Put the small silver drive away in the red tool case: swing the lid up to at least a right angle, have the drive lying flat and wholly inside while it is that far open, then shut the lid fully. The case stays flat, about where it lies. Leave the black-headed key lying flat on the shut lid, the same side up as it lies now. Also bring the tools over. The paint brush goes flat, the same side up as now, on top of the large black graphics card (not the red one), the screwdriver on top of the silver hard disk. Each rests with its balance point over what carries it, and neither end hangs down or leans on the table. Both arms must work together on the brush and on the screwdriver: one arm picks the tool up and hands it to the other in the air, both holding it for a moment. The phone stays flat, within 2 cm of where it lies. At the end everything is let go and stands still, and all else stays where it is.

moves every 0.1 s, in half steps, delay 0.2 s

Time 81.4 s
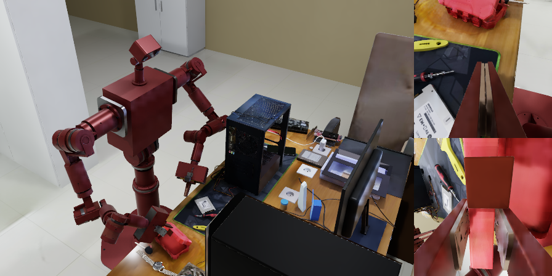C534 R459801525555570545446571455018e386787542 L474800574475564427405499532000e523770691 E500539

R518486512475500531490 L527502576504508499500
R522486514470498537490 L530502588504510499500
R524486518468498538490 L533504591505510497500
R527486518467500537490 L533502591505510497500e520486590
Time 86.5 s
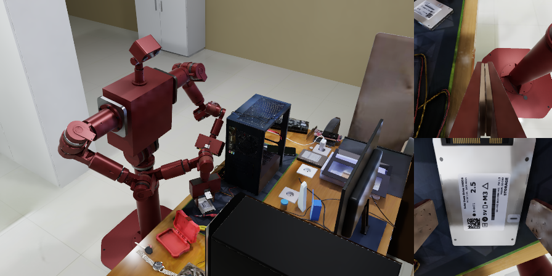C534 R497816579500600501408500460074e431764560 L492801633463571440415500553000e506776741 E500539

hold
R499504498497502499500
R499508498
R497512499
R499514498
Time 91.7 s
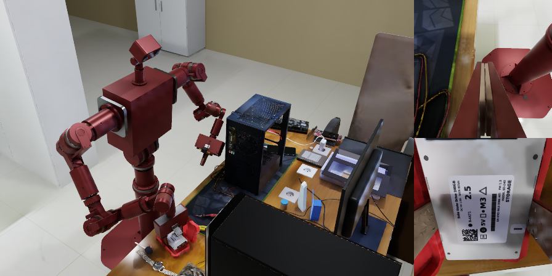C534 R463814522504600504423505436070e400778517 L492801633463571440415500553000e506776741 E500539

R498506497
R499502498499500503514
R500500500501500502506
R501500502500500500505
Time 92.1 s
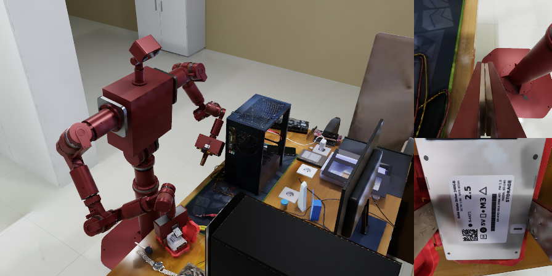C534 R463815522502600502424502435070e400778517 L492801633463571440415500553000e506776741 E500539

hold
hold
hold
R495498496502500499500
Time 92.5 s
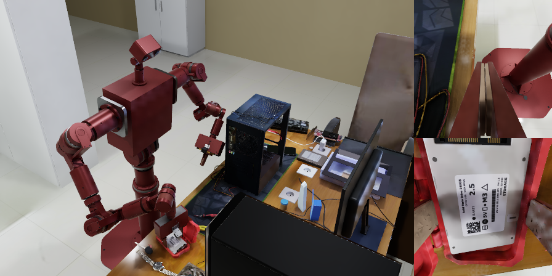C534 R463815521501600502424502435074e400778517 L492801633463571440415500553000e506776741 E500539

R493498493503500498500
R493498493
R492500496
R496500498
hold
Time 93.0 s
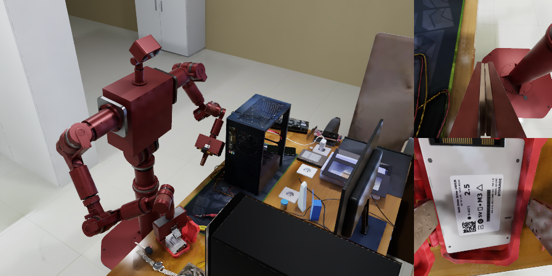C534 R462815520502600502424503435074e399778516 L492801633463571440415500553000e506776741 E500539

hold
hold
R498482501
R496464501
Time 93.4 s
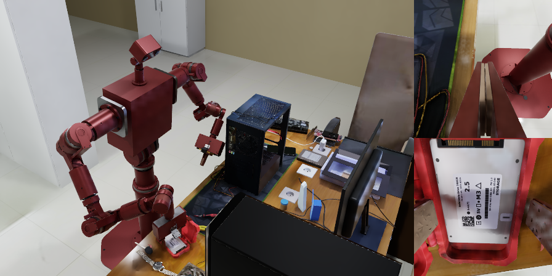C534 R461815520502600502424503435074e399777516 L492801633463571440415500553000e506776741 E500539

R498438501
R499420503498502501500
R507412507496502501500
R511412509497500502500
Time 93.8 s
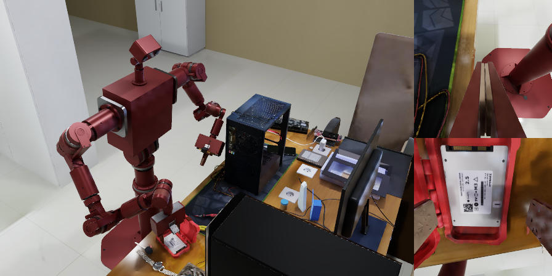C534 R460805520501600502424502436074e403775514 L492801633463571440415500553000e506776741 E500539

R526432521
R540454531498500501500
R552476542
R559490550
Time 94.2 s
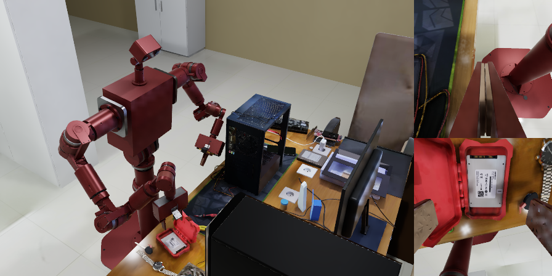C534 R464789523500600501423501436074e415768515 L492801633463571440415500553000e506776741 E500539

R546498541
R534498530
R517498515
R505500504
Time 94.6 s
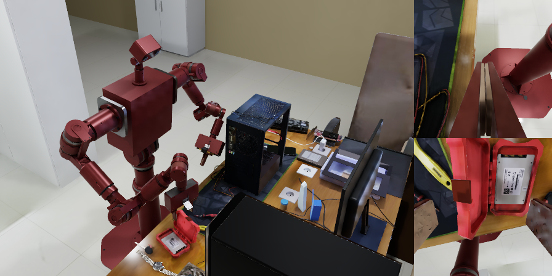C534 R474787532500600501424500435074e424764521 L492801633463571440415500553000e506776741 E500539

hold
hold
R503518501
R505536504
R502554503
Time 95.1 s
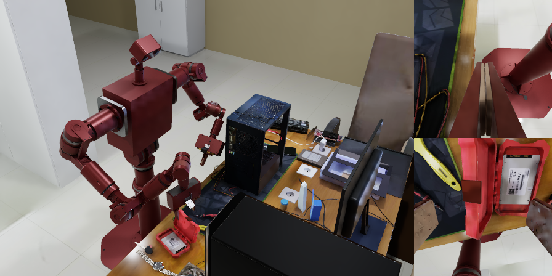C534 R476787534500600501424500435074e425764522 L492801633463571440415500553000e506776741 E500539

R500564500
R495552496
R492538496
R486510490e486514507
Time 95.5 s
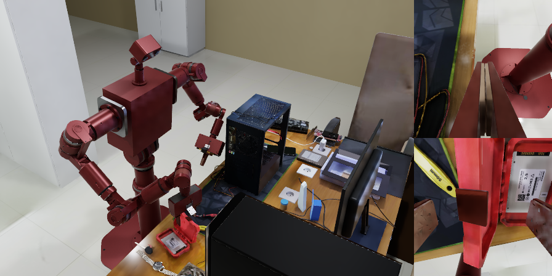C534 R477798534500600501424501436074e421768523 L492801633463571440415500553000e506776741 E500539

R480488484e492506503
R478482481
R477482479
R474486479
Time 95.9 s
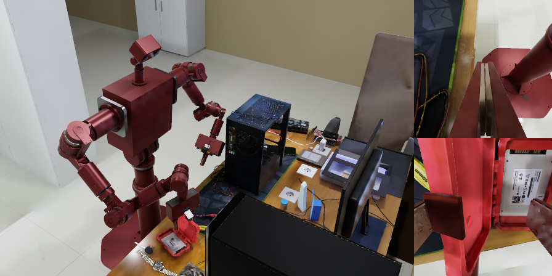C534 R473799531500600500423500436074e417770523 L492801633463571440415500553000e506776741 E500539

R474488479
R471490474
R467492472
R462500468
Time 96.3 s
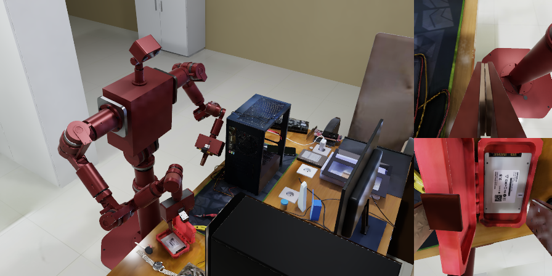C534 R468797527500600500423500436074e415771520 L492801633463571440415500553000e506776741 E500539

R458506465
R459512467
R462518468
R464526471
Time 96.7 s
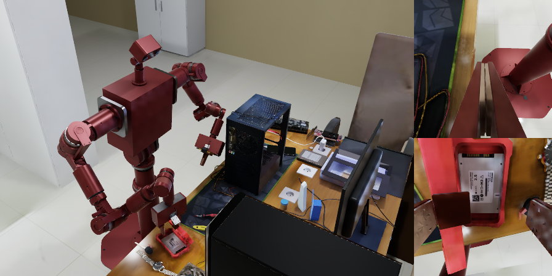C534 R460797520500600500423500436074e408772515 L492801633463571440415500553000e506776741 E500539

R466532474
R470538477
R474542479
R480538484
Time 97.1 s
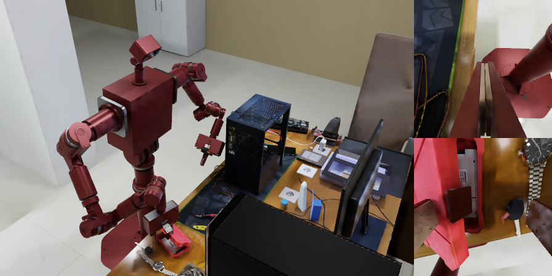C534 R453802514500600500423500436074e399775512 L492801633463571440415500553000e506776741 E500539

R486532490
R489500495500502500500
R490468499500504500500e507488481
R465474497500520500472e481498486
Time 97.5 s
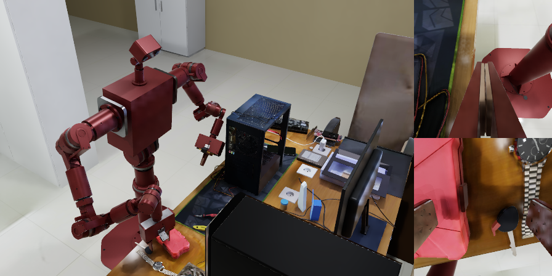C534 R449809511500600500423500436074e391778511 L492801633463571440415500553000e506776741 E500539

R433494494500532500472
R440504496500526500494
R460504498500518500500
R483502499500510500500
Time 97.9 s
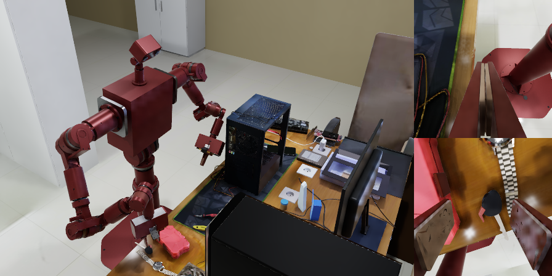C534 R441805510500600500414500449046e387778510 L492801633463571440415500553000e506776741 E500539

R496502501
hold
hold
R501518502501494502500
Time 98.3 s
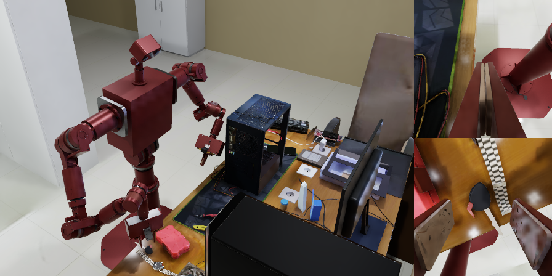C534 R437805510500600500411500454046e383779511 L492801633462571440415500553000e506776741 E500539

R502536503499490503500
R502544503499490503500
R502546503500490500500
R501540502
R498532501
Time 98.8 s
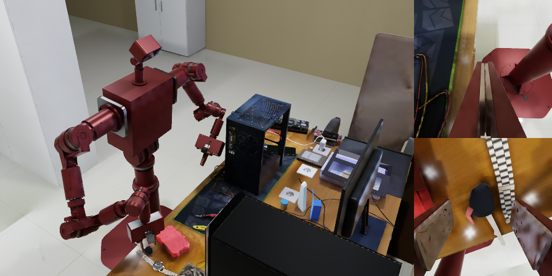C534 R438812511499600500414500448046e380780512 L492801633462571440415500553000e506776741 E500539

R497522499
R499514498
R500506500
hold
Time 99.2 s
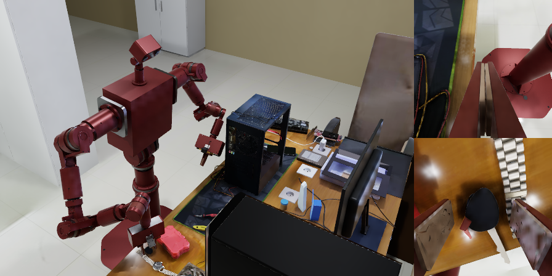C534 R438818511500600500415500447046e377781514 L492801633462571440415500553000e506776741 E500539

hold
hold
R500500500500500500460
R500500500500500500460
R500500500500500500479
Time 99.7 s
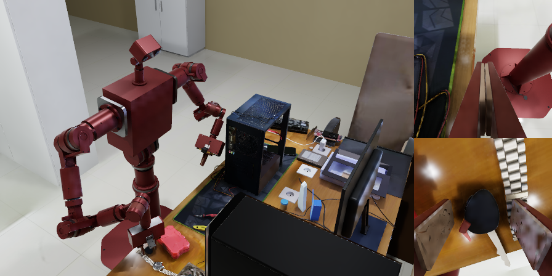C534 R438819511500600500415500447022e376781514 L492801633462571440415500553000e506776741 E500539

hold
hold
hold
hold
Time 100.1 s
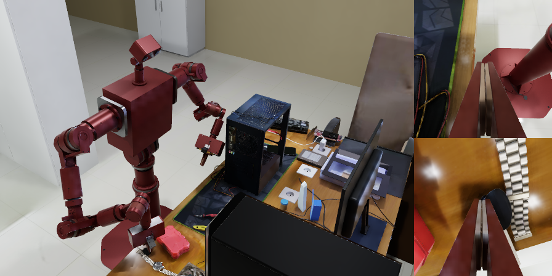C534 R438818511500600500415500447000e377781513 L492801633462571440415500553000e506776741 E500539

R500488500
R500476500
R502456499
R502438499
R503446501
R503458501
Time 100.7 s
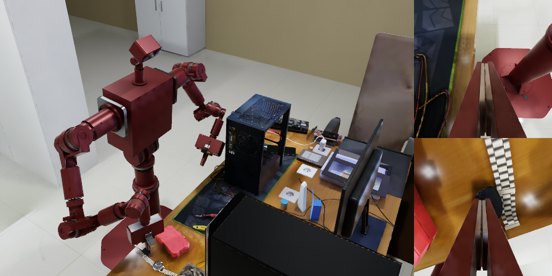C534 R437812510499600499415499447000e379780512 L492801633462571440415500553000e506776741 E500539

R502478499
R502494499
hold
hold
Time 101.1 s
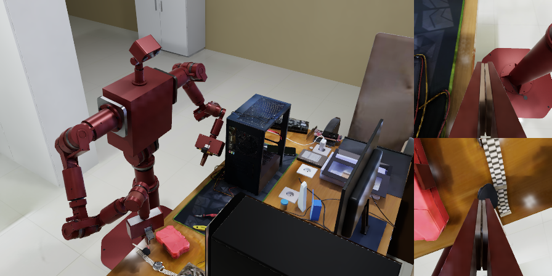C534 R438805510499600499415499447000e384778510 L492801633462571440415500553000e506776741 E500539

R501500502500500500540
R501502502500500500540
R500502500500502500527
R498502501500502500506
hold
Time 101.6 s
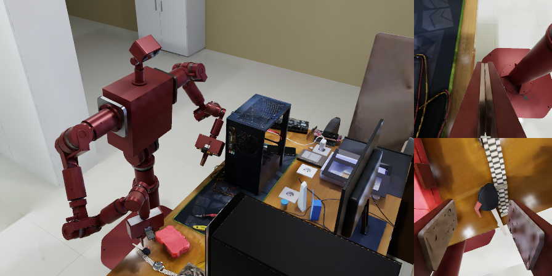C534 R438805510499600499415499447043e384778510 L492801633462571440415500553000e506776741 E500539

Re496494486
Re497494485
hold
hold
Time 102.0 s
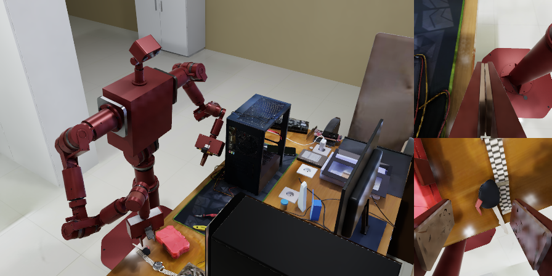C534 R437805511499600500415499448046e384778509 L492801633462571440415500553000e506776741 E500539

hold
R497518495
R493536493
R491546494
R491548494503500501500
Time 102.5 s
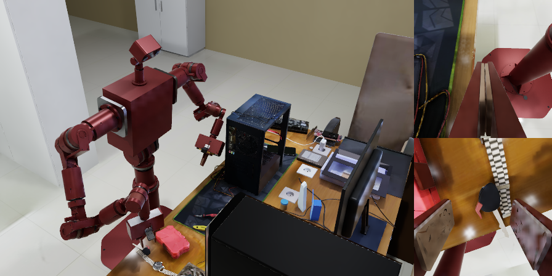C534 R438807510500600500415500448046e382778509 L492801633462571440415500553000e506776741 E500539

R495540496
R497532499
R498522501
R498514501
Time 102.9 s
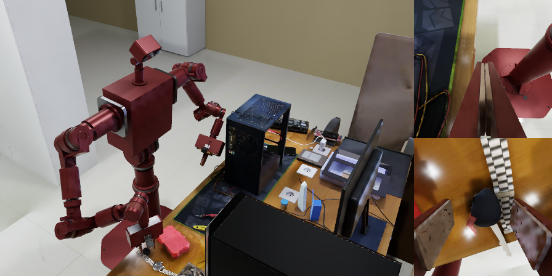C534 R437816510500600501415501448046e376780510 L492801633462571440415500553000e506776741 E500539

R500506500
hold
hold
hold
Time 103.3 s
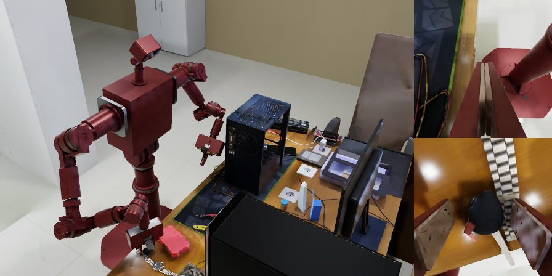C534 R436819510500600501415500448046e374780511 L492801633462571440415500553000e506776741 E500539

R500502500500498500460
R500502500500500500460
R500500500500500500473
R497500499
R500496500
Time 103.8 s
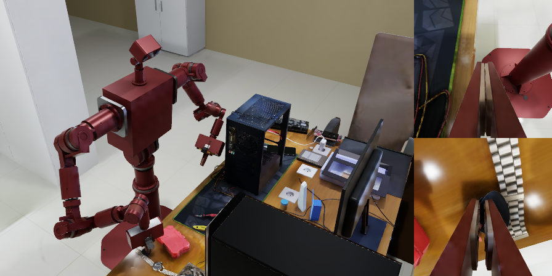C534 R437818510500600501415501447001e375780511 L492801633462571440415500553000e506776741 E500539

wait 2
R498488501
R498476501
R500456500
R500440500
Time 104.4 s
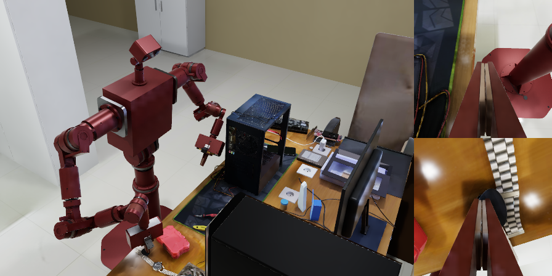C534 R436817510499600501415500447000e376780510 L492801633462571440415500553000e506776741 E500539

R502446499
R502460499
R500480500
R500494500
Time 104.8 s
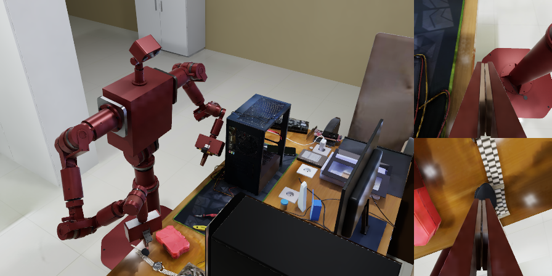C534 R436806509499600501415499447000e380778508 L492801633462571440415500553000e506776741 E500539

hold
hold
R500502500500500500540
R500502500498500501540
R500504500498500501527
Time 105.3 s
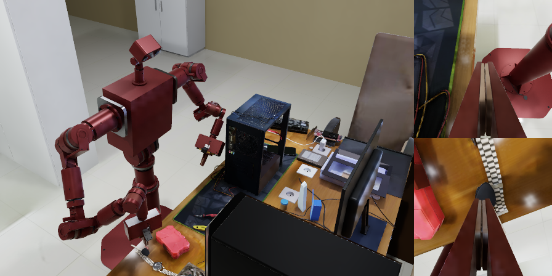C534 R436805509499600500415500447010e382777507 L492801633462571440415500553000e506776741 E500539

R500504500500502500506
hold
R500502500e493494486
Re493494486
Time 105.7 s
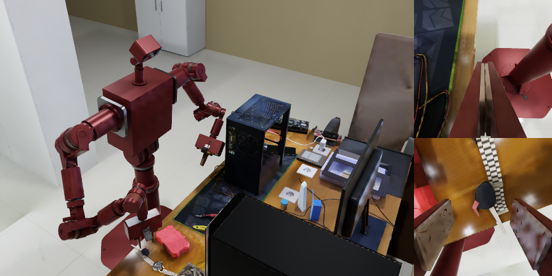C534 R436805509499600500415499448046e382777507 L492801633462571440415500553000e506776741 E500539

hold
hold
hold
R498518497499496498500
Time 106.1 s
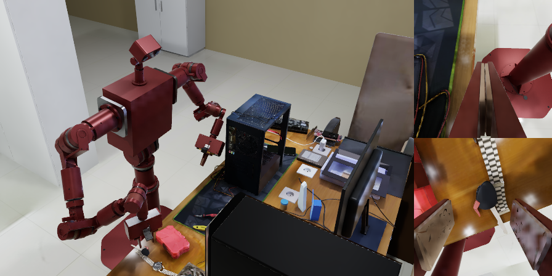C534 R436805510499600500415499448046e381777506 L492801633462571440415500553000e506776741 E500539

R495536496499494498500
R491546497498494501500
R492548496
R496542498
R497534499
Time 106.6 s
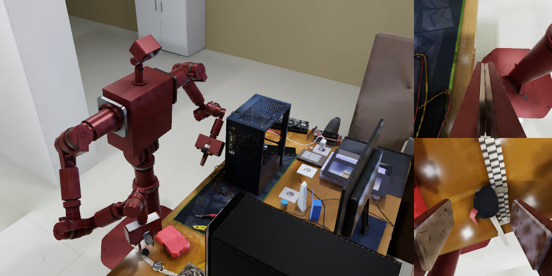C534 R436812509500600500417500445046e376778507 L492801633463571440415500553000e506776741 E500539

R498522501
R500512500
R500506500
hold
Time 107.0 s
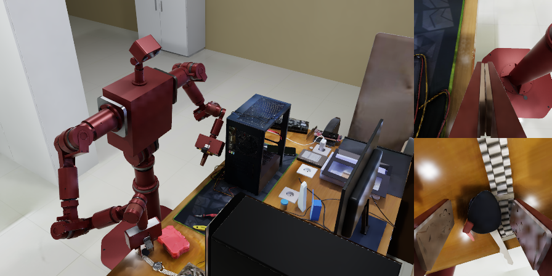C534 R435818509500600500417500445046e372779508 L492801633463571440415500553000e506776741 E500539

hold
hold
R500500500500498500460
R500500500500498500460
